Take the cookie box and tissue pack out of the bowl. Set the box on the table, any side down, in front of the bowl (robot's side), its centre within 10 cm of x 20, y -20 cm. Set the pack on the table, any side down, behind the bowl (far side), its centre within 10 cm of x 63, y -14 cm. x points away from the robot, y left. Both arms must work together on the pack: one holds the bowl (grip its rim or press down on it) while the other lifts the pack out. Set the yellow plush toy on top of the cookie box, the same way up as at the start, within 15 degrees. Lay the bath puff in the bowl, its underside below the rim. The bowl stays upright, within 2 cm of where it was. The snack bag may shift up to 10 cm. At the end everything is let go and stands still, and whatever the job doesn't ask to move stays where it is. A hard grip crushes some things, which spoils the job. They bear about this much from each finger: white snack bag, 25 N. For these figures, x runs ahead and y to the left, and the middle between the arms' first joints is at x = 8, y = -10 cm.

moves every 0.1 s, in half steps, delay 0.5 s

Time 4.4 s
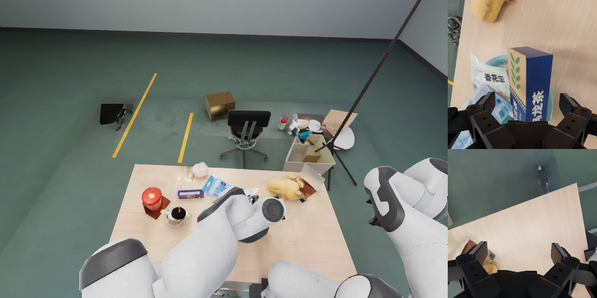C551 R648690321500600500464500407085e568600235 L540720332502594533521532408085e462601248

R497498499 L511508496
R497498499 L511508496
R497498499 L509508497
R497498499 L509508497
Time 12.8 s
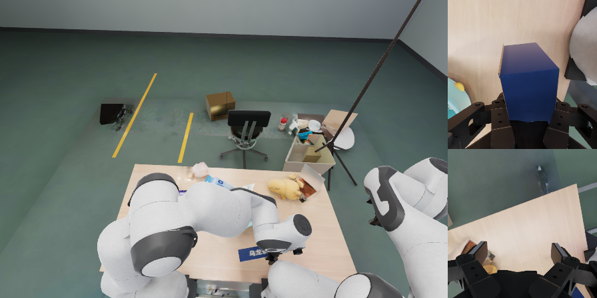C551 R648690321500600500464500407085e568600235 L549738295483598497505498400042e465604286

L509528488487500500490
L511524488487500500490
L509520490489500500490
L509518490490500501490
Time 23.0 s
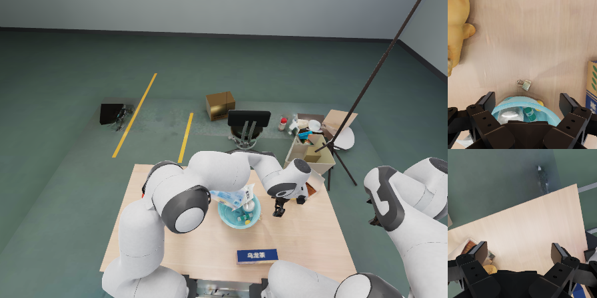C551 R648690321500600500464500407085e568600235 L565728345491599495488494401085e469616307

L538524578492512494500
L537526582492510494500
L537528587494512494500
L540528596494512494500
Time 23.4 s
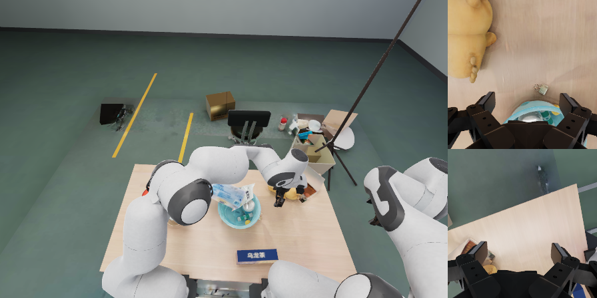C551 R648690321500600500464500407085e568600235 L569727356495600495485494401085e471621312

L533528582494510496500
L534536584494510494500
L533540582494510494500
L533544582494512494500
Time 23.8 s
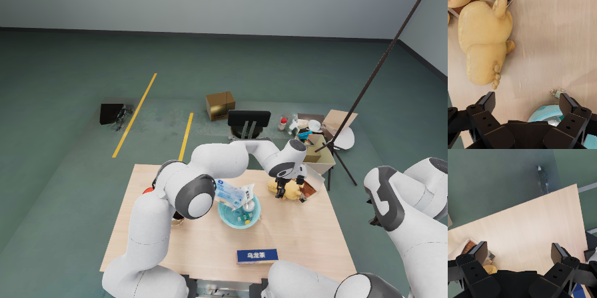C551 R648690321500600500464500407085e568600235 L573726367499600495482494402085e473626317

L526542567494510496500
L520554552493508498500
L516560539494506500500
L511562532494506500500
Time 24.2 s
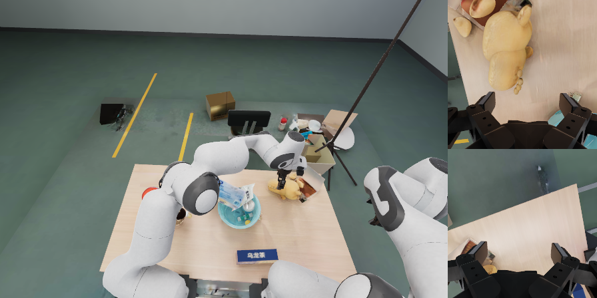C551 R648690321500600500464500407085e568600235 L577726378503600495479495402085e476633321

L510560528496506501500
L507556527496506501500
L504552524496506501500
L503550520496506501500
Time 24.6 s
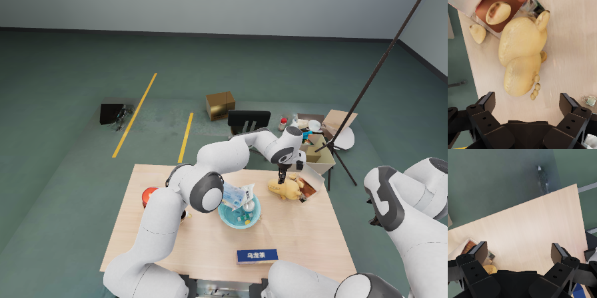C551 R648690321500600500464500407085e568600235 L580728385505600494477495403085e479639324

L500552519496506501500
L500552517
L500548517
L500542517
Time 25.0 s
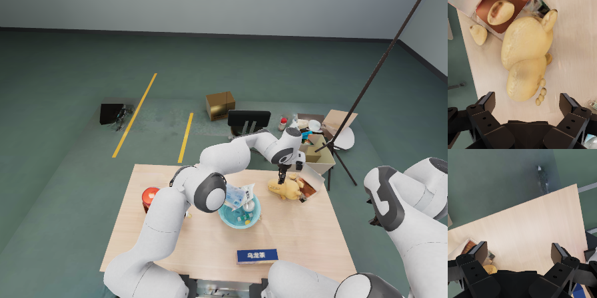C551 R648690321500600500464500407085e568600235 L581732386506600493477494403085e481643325

L500538517
L500534519
L500534519
L500534519
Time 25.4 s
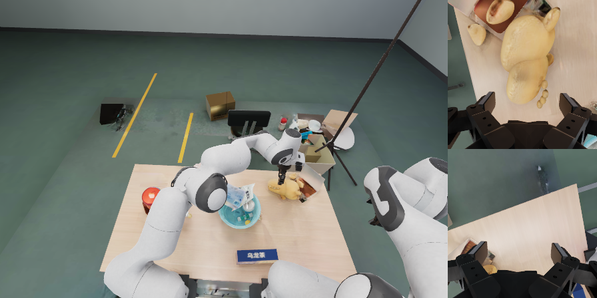C551 R648690321500600500464500407085e568600235 L581734386505600492476494403085e481644325

L502532516
L501524510
L502514506
hold
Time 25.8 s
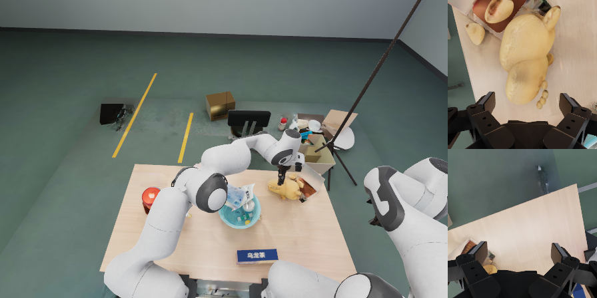C551 R648690321500600500464500407085e568600235 L581735387505600492476494403085e482646326

L500492500
L497488497
L497490497
L494494496
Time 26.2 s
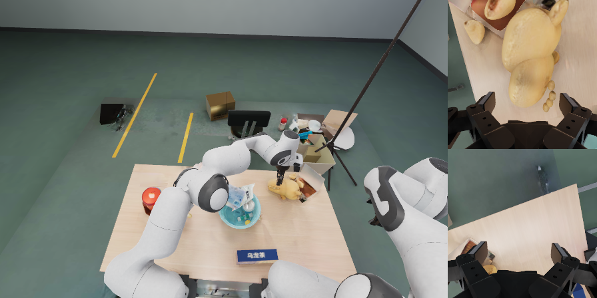C551 R648690321500600500464500407085e568600235 L581740388505599491474493404085e482649327

L494496496
L494496496
L494496496
L494496496
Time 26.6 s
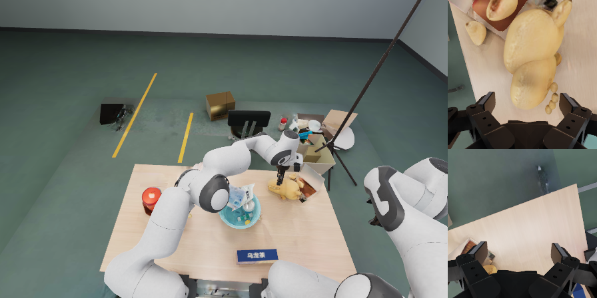C551 R648690321500600500464500407085e568600235 L582740389505599491474493404085e483650327

L494496496
L494498496
L496500495
L495502498
L496502499
L496502501
hold
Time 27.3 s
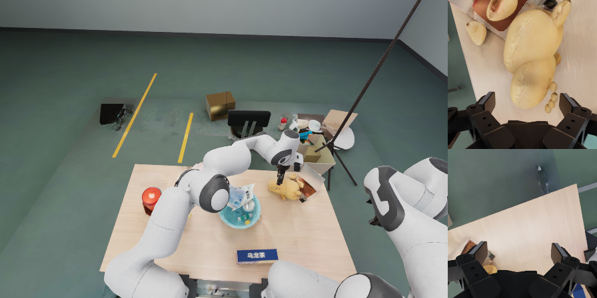C551 R648690321500600500464500407085e568600235 L582739389505599491474493404085e483650327

hold
hold
hold
hold
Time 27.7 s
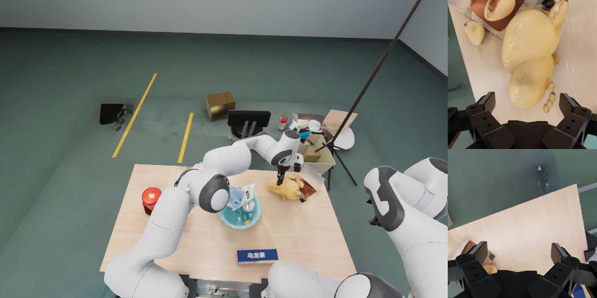C551 R648690321500600500464500407085e568600235 L582739388504599491474493404085e483649327

hold
L506516492
L510534486
L511548483
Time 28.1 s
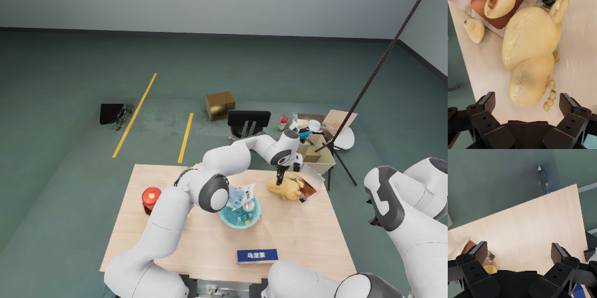C551 R648690321500600500464500407085e568600235 L581739389504599491474492404085e483649327

L510558486
L511564490
L513566495
L516566498
L519564500
L520554502
L518546502
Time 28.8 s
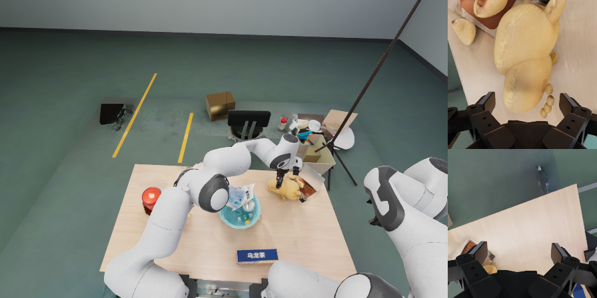C551 R648690321500600500464500407085e568600235 L581745386504599491472492404085e483650327

L518540504
L517536507
L517530507
L517526507
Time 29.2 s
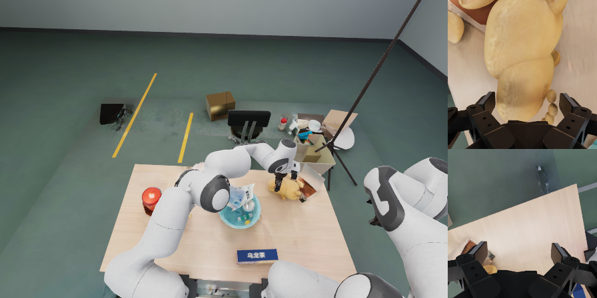C551 R648690321500600500464500407085e568600235 L581752385504599490472492404085e483652327

L517520507
L517518507
L517514507502496499460
L515510507502498499460
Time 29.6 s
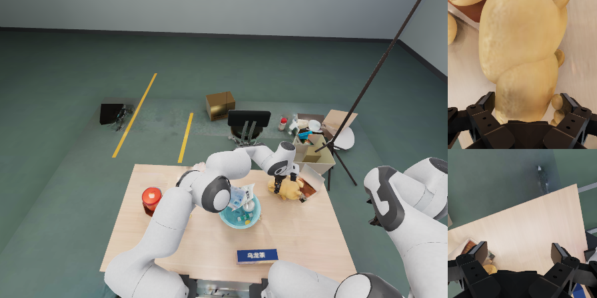C551 R648690321500600500464500407085e568600235 L581756384505599490472492404085e484653328

L512506509502498499460
L505504507500498500460
L499508503500498500460
L496506501498500501460
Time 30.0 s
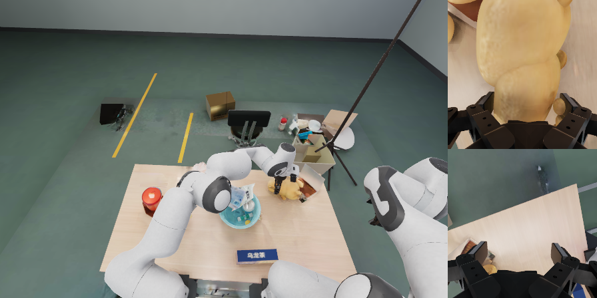C551 R648690321500600500464500407085e568600235 L582757384504599491473492404083e484654328

L496506501499500503460
L496506499
L496506499
L496504499
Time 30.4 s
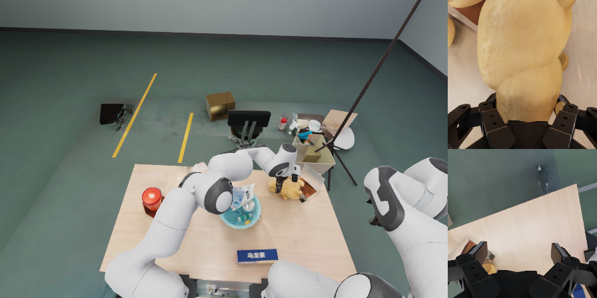C551 R648690321500600500464500407085e568600235 L584758385505600492474493404064e486656328

L496504499
L496482499
L496458499
L495416498
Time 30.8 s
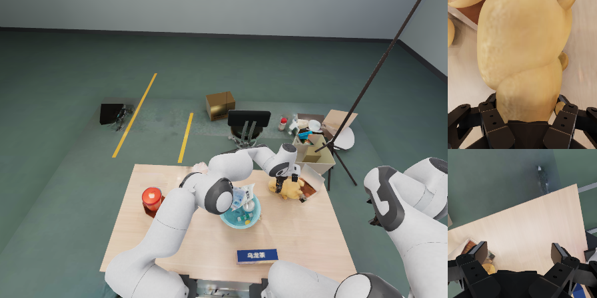C551 R648690321500600500464500407085e568600235 L584758385505600492474493404064e486656328

L493378492
L486348460498498501490
L479334427
L472372427
L457412407493496505490
L445446397493494505490
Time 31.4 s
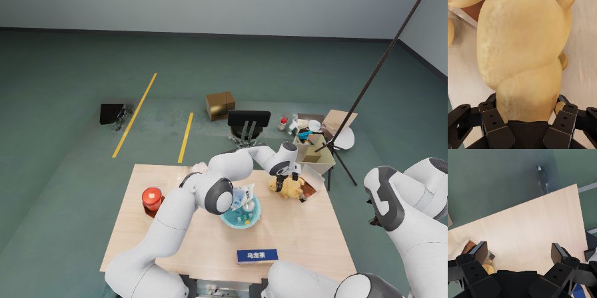C551 R648690321500600500464500407085e568600235 L584753387505600492475494403064e486654327

L442462385491492503490
L448470402492494503490
L446466400494494502490
L445462398494492502490
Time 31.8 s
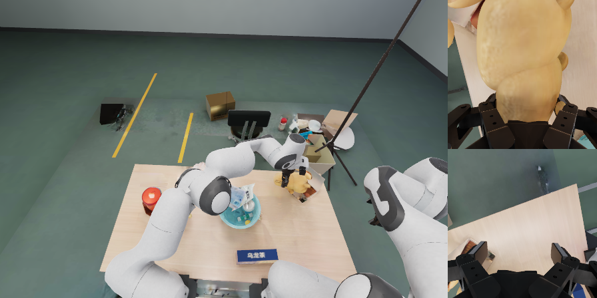C551 R648690321500600500464500407085e568600235 L586734382506600495476496403064e483644323

L444460388496490499490
L445464405496492501490
L438466403496492501490
L431468401497492503490
